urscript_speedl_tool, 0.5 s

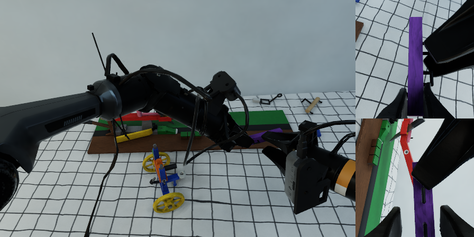R 160 355 283, -61 28 75, -15 -96 23, 30. L 115 352 298, 81 59 -4, 14 -26 -96, 12. Camera 550, -4 70 72, 100 5 0

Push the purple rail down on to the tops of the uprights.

speedl(in_tool([0.001, -0.002, 0.013, 0.00, -0.01, 0.02]), a=5) # right
rq_move(174) # right
speedl(in_tool([0.000, 0.001, 0.001, -0.02, -0.01, 0.01]), a=5) # left
rq_move(255) # left
